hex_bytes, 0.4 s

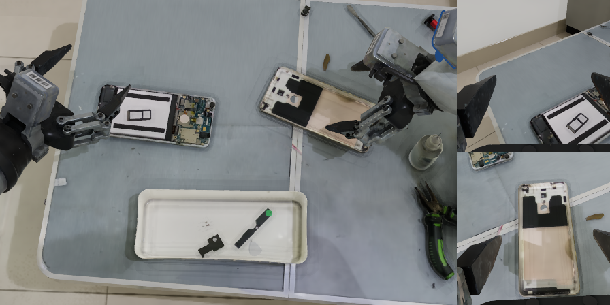R 151 813 366, -57 79 24, 41 1 91, 88. L -146 772 385, 53 32 78, 82 3 -57, 89. Camera 872, 1 94 34, 100 -1 0

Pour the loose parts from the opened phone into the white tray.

80080080080080080020B7658B984E48577796E210
